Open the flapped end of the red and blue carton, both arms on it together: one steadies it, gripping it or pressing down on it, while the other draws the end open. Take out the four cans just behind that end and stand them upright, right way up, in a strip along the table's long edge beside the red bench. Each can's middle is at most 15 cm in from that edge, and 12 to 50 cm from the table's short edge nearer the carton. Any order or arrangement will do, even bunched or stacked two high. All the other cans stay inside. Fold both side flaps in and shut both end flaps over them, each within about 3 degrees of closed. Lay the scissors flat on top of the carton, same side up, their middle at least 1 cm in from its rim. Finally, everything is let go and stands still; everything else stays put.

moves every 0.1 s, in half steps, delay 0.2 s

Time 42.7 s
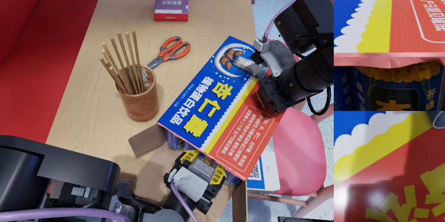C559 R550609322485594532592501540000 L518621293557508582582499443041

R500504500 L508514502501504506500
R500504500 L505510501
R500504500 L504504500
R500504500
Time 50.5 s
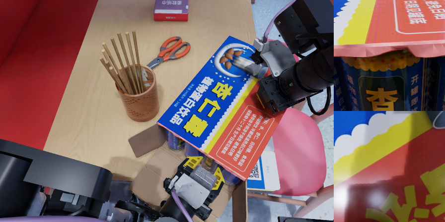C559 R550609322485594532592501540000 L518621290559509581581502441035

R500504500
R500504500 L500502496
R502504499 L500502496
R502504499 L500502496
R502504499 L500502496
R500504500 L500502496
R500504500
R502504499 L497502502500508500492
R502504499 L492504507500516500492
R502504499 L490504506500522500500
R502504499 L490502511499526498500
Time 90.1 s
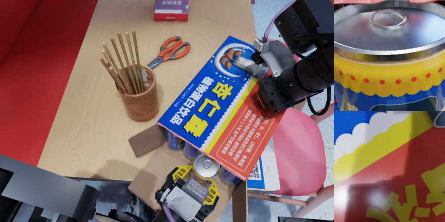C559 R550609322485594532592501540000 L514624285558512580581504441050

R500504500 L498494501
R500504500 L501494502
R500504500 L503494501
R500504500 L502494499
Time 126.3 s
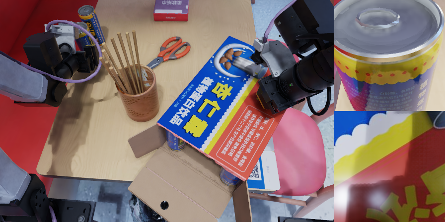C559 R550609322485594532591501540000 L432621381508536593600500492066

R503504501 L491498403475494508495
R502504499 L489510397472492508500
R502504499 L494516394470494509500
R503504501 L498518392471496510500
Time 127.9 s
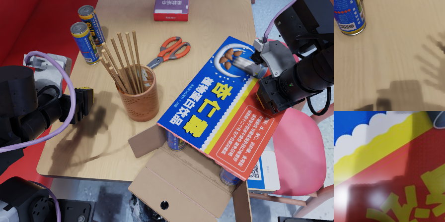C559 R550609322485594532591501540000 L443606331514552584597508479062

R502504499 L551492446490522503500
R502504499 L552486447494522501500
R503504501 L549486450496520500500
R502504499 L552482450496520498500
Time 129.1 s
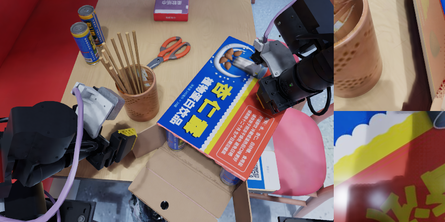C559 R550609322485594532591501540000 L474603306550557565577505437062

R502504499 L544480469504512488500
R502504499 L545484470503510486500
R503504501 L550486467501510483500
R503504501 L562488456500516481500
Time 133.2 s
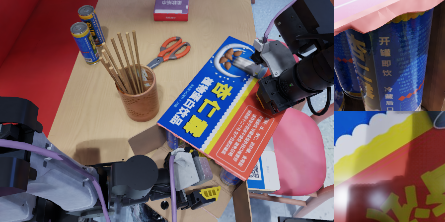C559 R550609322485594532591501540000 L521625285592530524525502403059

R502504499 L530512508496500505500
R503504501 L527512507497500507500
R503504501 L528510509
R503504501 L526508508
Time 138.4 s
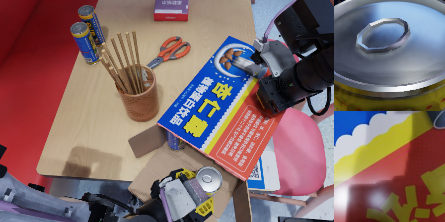C559 R550609322485594532591501540000 L514624278580531552554503416050

R502504499 L505490497
R502504499 L506492499
R503504501 L506492499
R502504499 L506492499
R502504499 L503492498
R502504499 L503494498
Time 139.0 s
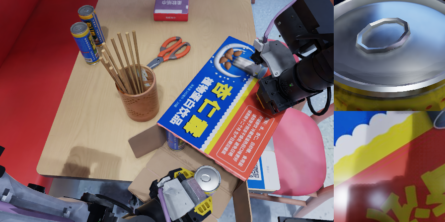C559 R550609322485594532591501540000 L514624279579531552554502416050

R503504501 L503496498
R502504499
R502504499
R502504499
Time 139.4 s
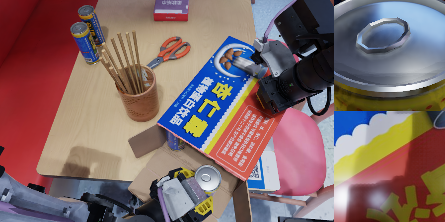C559 R550609322485594532591501540000 L514623279580530552554501416050

R503504501
R502504499 L498478501500496500490
R502504499 L495458503500490500490
R502504499 L485432507500484500490
R503504501 L475422513502480503490
R502504499 L458428523504478511490
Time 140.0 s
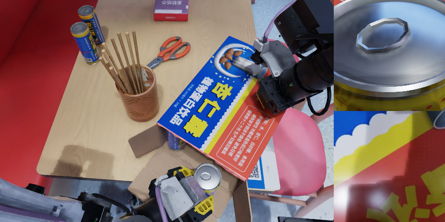C559 R550609322485594532591501540000 L514618278580528553555499417050

R502504499 L444436531504476519490
R502504499 L430444540504474523490
R502504499 L421444543506474525490
R502504499 L407446551507470526490
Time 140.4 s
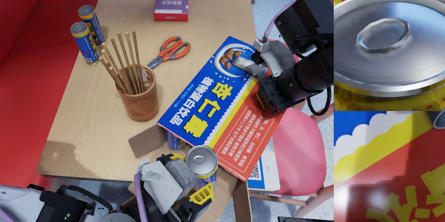C559 R550609322485594532591501540000 L510599280577523559562492422050

R503504501 L398448559507468526490
R502504499 L400464563507466526490
R502504499 L403478560507466526490
R502504499 L407490563507466526490
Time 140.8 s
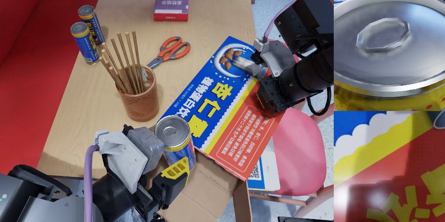C559 R550609322485594532591501540000 L500586285571524566569491428050

R502504499 L430500547507474524490
R502504499 L428500550505470520490
R502504499 L424498553506468517490
R503504501 L414492563505462516490
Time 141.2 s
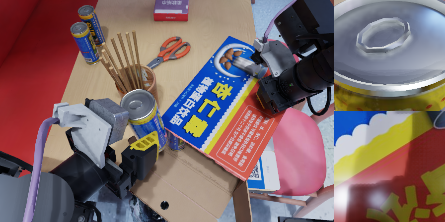C559 R550609322485594532591501540000 L488580293561527575579494438050

R502504499 L428492550505468513490
R502504499 L427498549505468513490
R502504499 L425506550504466514490
R503504501 L416510558504462514490
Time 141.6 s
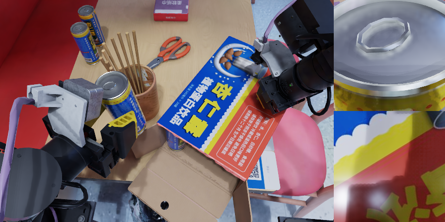C559 R550609322485594532591501540000 L477579301549528583587494451050

R502504499 L414522559503460517490
R502504499 L416532558503460517490
R503504501 L425544550501464521490
R502504499 L430550547499466522490
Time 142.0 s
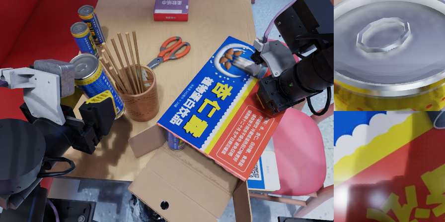C559 R550609322485594532591501540000 L466577309532526591595491469050

R502504499 L435550544497470518490
R503504501 L435548544498472515490
R502504499 L436546545497472514490
R502504499 L441544545496474512490
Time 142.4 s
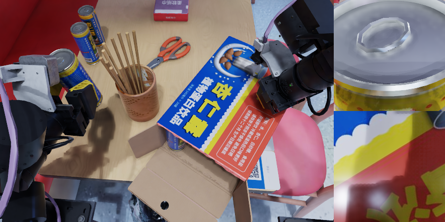C559 R550609322485594532591501540000 L453583318511527596599495490050

R502504499 L442542544496476509490
R502504499 L448542550495480508490
R502504499 L452538557497482507490
R503504501 L461534559497486507490
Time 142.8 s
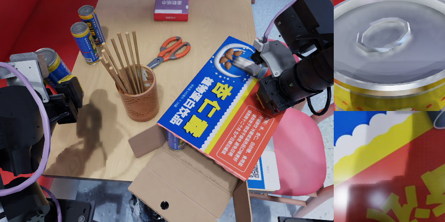C559 R550609322485594532591501540000 L440589325490527596599497511050

R502504499 L473532568498496504490
R502504499 L480526575
R502504499 L484518575501508502490
R502504499 L497516581503518501490
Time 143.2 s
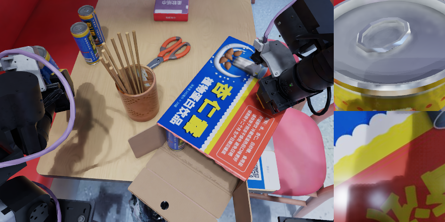C559 R550609322485594532591501540000 L430596334476530592597500525050

R503504501 L508514586506526499490
R502504499 L510512587508530498490
R502504499 L518514587509536499490
R503504501 L525514588511542498490
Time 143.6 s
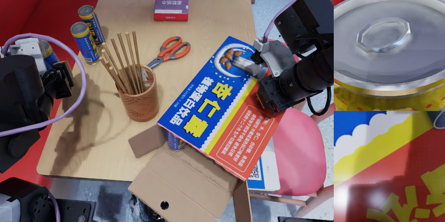C559 R550609322485594532591501540000 L425602346477534591597502524050

R502504499 L527510584513542499490
R502504499 L529508583515542498490
R502504499 L533502585520542498490
R502504499 L531494582522538498490
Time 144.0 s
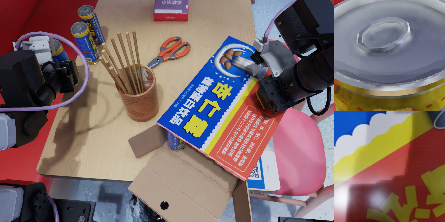C559 R550609322485594532591501540000 L425613356489539591599501511050

R502504499 L528496570522530498490
R502504499 L521496555522520501490
R502504499 L516498546519514500490
R502504499 L511498538517510501490
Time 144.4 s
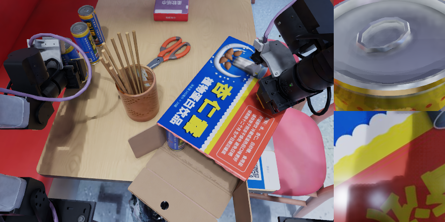C559 R550609322485594532591501540000 L428620366502538592600499498050

R503504501 L510498532514508501490
R502504499 L507496526514508501490
R502504499 L507496524512506500490
R502504499 L507494519510506501490
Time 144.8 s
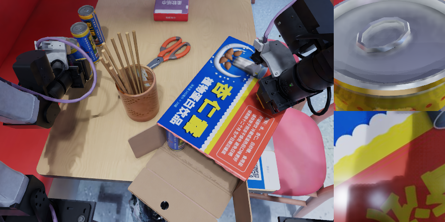C559 R550609322485594532591501540000 L429623370504535594600499496050

R502504499 L505496516510506501490
R502504499 L505502513507506500490
R502504499 L506510510505506501490
R502504499 L506508510505506501490
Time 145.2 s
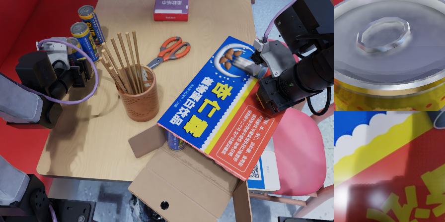C559 R550609322485594532591501540000 L429624371504533594600499496050

R502504499 L507508508503506501490
R502504499 L506508506501506502490
R502504499 L505508504500506500490
R502504499 L505508504500506500490
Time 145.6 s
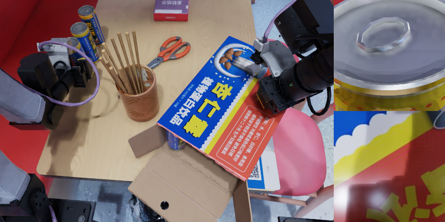C559 R550609322485594532591501540000 L429624372504530595600499496050

R502504499 L508508505500506500490
R502504499 L505508504
R503504501 L503508501
R503504501 L502508499
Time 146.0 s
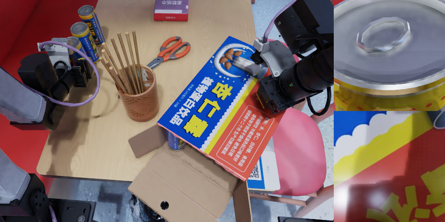C559 R550609322485594532591501540000 L429624372505529595600499495050

R502504499 L499508498
R502504499 L499508498
R502504499 L499508498
R502504499 L499508498
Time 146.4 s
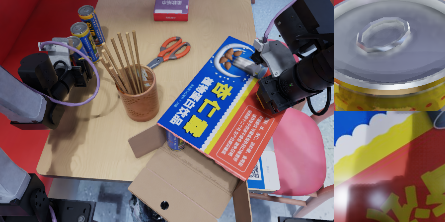C559 R550609322485594532591501540000 L430624373507529595600500493050

R502504499 L498508497
R503504501 L498508497
R502504499 L498508497
R502504499 L498508497
R502504499 L500508496
R503504501 L501508497
R502504499 L499506498
R502504499 L498508497
R502504499 L499506498
R502504499 L501506497
R502504499 L499506498
R502504499 L499506498
R502504499 L501506497
R502504499 L499506498497500502518
R502504499 L499506498497500502518
R502504499 L501506497496500500514
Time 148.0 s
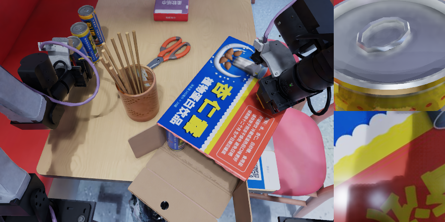C559 R550609322485594532591501540000 L430624373507529595600499493051

R502504499
R502504499
R502504499 L500496500
R502504499 L498482473
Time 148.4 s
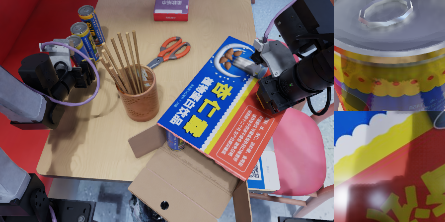C559 R550609322485594532591501540000 L430626372507531595600500493066

R502504499 L498472445498500501500
R502504499 L495472442
R502504499 L497468437494498506500
R502504499 L500478430486496508500
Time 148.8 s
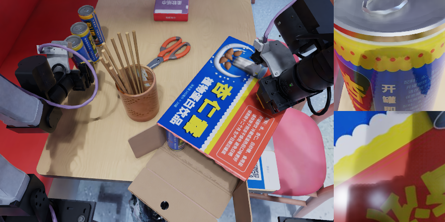C559 R550609322485594532591501540000 L430623368507532595600500493066

R502504499 L503492435482496509500
R502504499 L505494431482494513492
R502504499 L509508422476494519492
R502504499 L507520426475494517495
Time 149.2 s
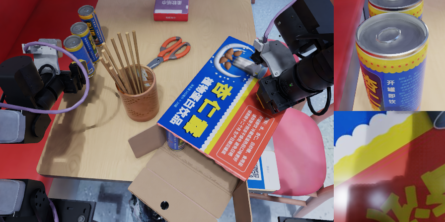C559 R550609322485594532591501540000 L429613360505530595600502494065

R502504499 L505514422478496518500
R502504499 L505520420477496521500
R502504499 L506526424478496518500
R502504499 L509522422480500517500
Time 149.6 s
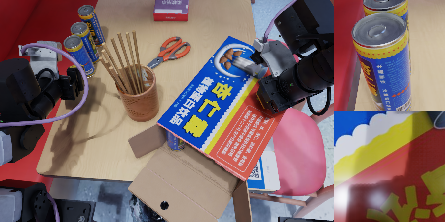C559 R550609322485594532591501540000 L432608350502533594599509494059

R502504499 L512528418479500515500
R502504499 L511528426480502514500
R502504499 L518526426480506510500
R502504499 L524528427475510506500
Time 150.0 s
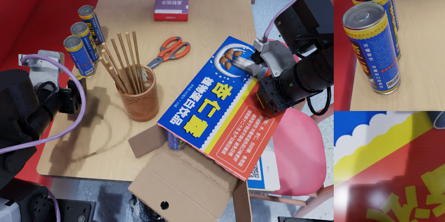C559 R550609322485594532591501540000 L437605339504535594598515490059

R503504501 L525526433474510504500
R502504499 L537506438477512500500
R502504499 L544498441475512497500
R502504499 L551494441474514495500
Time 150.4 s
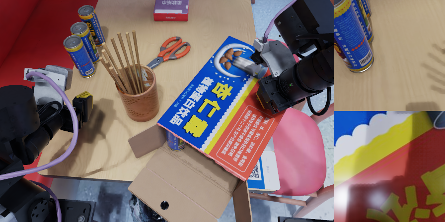C559 R550609322485594532591501540000 L442606329511541591597517481059

R502504499 L549492442473510493500
R502504499 L548494443471506494500
R502504499 L549492445471504494500
R502504499 L527494463478496495500
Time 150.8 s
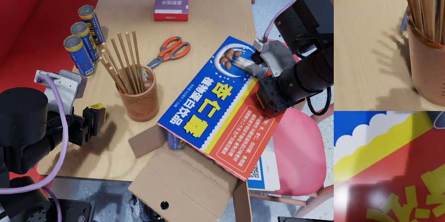C559 R550609322485594532591501540000 L455603319526551582593511464059

R502504499 L525492464481494495500
R502504499 L531492458481494495500
R502504499 L548484448481498495500
R502504499 L534488463485494495500
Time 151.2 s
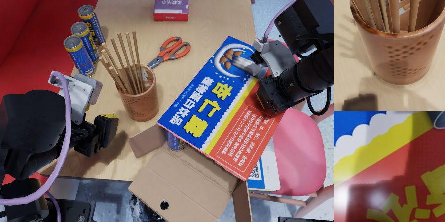C559 R550609322485594532591501540000 L463602311532561573590504457059

R502504499 L529494466490488499500
R502504499 L531496463494486501500
R502504499 L548492452497490502500
R502504499 L533494469500488500500
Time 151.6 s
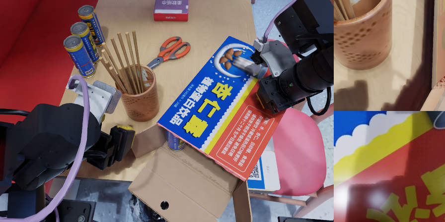C559 R550609322485594532591501540000 L471601304535566566588499453059

R502504499 L528500476506482499500
R502504499 L531502474511480498500
R503504501 L550502463514482501500
R502504499 L535498477513484499500
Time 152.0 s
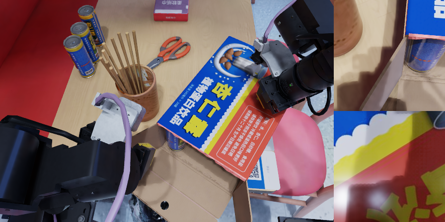C559 R550609322485594532591501540000 L481602295534570563588500453059

R502504499 L529510487520476498500
R502504499 L530514491526472493500
R502504499 L535518493529472494500
R502504499 L533536501534470494500
